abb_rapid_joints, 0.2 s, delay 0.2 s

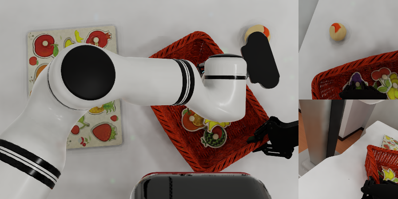R joints 15 76 -125 -72 -65 -73 40, 174 -174 80, -19 72 -67, 81 51 31, 14. L joints -98 -117 -18 -56 -78 55 161, 313 -73 46, 22 1 -98, -94 -28 -21, 20. Camera 139 39 851, 17 2 -99, 1 -100 -2
T_ROB_R: MoveAbsJ [15.2,75.7,-125.4,-72.3,-64.7,-73.2,40.3], vmax, fine, tool0;
T_ROB_R: g_MoveTo 14.0;
T_ROB_L: MoveAbsJ [-98.2,-117.3,-18.3,-55.7,-77.8,55.4,160.6], vmax, fine, tool0;
T_ROB_L: g_MoveTo 20.3;

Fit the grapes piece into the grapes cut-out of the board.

T_ROB_R: g_MoveTo 10.2;
T_ROB_L: MoveAbsJ [-99.0,-118.4,-15.4,-53.4,-80.4,52.7,161.3], vmax, fine, tool0;
T_ROB_L: g_MoveTo 18.9;
